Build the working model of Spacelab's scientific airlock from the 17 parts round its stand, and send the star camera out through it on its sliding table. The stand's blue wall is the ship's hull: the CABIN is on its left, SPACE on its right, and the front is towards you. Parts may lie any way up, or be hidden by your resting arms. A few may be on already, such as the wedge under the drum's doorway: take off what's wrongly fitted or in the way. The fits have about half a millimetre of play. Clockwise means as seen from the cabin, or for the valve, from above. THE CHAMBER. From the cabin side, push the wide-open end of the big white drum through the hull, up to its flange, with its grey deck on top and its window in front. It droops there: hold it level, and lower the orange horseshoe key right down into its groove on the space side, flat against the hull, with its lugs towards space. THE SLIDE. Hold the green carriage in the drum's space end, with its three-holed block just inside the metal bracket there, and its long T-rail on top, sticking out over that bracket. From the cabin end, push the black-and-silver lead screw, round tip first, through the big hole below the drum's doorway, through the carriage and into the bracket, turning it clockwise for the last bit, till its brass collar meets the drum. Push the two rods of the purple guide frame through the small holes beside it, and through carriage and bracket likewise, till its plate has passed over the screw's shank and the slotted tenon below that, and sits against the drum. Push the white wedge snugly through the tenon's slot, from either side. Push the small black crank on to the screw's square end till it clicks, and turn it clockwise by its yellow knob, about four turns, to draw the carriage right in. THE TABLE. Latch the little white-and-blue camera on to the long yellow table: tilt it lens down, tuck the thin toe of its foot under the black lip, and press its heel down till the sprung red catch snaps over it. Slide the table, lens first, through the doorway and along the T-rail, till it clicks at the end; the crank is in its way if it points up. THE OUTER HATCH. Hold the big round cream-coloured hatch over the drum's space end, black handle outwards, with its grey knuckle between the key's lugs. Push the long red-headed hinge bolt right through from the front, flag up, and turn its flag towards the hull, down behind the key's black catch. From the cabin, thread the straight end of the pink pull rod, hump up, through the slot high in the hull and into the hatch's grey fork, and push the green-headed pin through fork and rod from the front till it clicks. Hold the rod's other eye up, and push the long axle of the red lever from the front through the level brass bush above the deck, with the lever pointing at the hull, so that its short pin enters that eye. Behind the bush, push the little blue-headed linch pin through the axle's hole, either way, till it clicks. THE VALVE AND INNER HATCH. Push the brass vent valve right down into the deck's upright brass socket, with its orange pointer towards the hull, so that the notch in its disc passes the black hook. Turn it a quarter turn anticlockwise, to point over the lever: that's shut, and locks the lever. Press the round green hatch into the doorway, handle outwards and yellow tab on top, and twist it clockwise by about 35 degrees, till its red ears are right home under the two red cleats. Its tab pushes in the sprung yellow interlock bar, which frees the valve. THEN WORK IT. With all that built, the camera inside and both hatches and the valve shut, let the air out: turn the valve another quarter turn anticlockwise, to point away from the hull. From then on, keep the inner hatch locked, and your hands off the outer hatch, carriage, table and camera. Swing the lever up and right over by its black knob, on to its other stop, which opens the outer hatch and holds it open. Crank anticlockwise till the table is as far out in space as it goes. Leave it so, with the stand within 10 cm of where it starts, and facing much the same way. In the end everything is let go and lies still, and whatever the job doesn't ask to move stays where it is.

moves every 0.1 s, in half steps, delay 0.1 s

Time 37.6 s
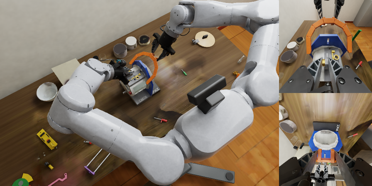C565 R523722400458586470560501420040e616644390 L492732383560568542558500418014e455636298

R538472536511502488490
R513484516520502475490
R488492497529500464490
R469492478526494469490
R469494478517496478490
